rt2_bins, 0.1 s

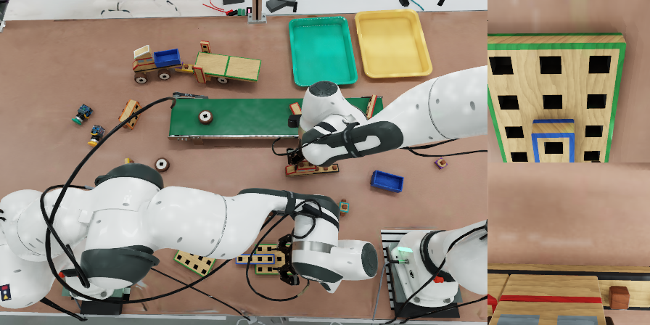R 280 -167 62, -26 -1 -97, 8 -100 -1, 64. L -25 -57 72, 0 50 -87, -100 -1 0, 53. Camera -22 4 1024, 31 4 -95, 1 -100 -4

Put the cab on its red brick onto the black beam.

0 130 129 132 129 127 127 187 128 128 128 128 128 128 102
